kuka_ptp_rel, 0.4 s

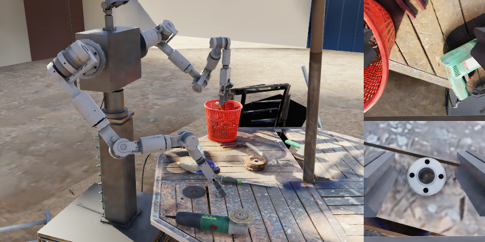R joints 131 -86 -119 -60 25 59 8, 530 -75 27, 42 31 -85, 57 -82 -2, 51. L joints 49 69 -83 -110 -49 138 -50, 398 460 287, -1 -3 -100, -2 -100 3, 74. Camera 901 -1614 948, -32 88 -34, 94 34 0

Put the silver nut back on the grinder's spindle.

R: PTP_REL {A1 0.19, A2 -0.42, A3 -0.30, A4 1.28, A5 -0.41, A6 -0.62, A7 0.03}
R: GRIP(50.8)
